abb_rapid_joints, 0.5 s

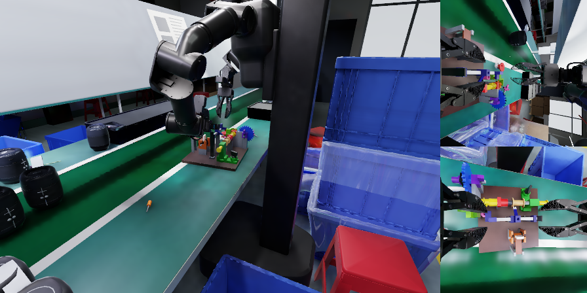R joints -31 -55 74 -156 1 83 42, 181 -89 207, -2 32 -95, 100 8 1, 30. L joints -15 70 -82 -106 23 -32 -15, 165 73 193, 11 -94 -31, -99 -12 2, 42. Camera -341 1039 533, 40 -83 -38, -90 -43 0
T_ROB_R: MoveAbsJ [-31.0,-54.5,73.8,-156.2,0.8,83.0,41.6], vmax, fine, tool0;
T_ROB_R: g_MoveTo 30.3;
T_ROB_L: MoveAbsJ [-15.3,70.2,-81.8,-105.5,22.6,-32.3,-15.1], vmax, fine, tool0;
T_ROB_L: g_MoveTo 42.5;

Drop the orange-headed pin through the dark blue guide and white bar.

T_ROB_R: MoveAbsJ [15.6,-104.0,39.9,-145.8,-35.4,19.3,2.2], vmax, fine, tool0;
T_ROB_R: g_MoveTo 31.2;
T_ROB_L: MoveAbsJ [-17.6,99.5,-78.9,-128.4,32.0,-22.9,-17.9], vmax, fine, tool0;
T_ROB_L: g_MoveTo 43.4;
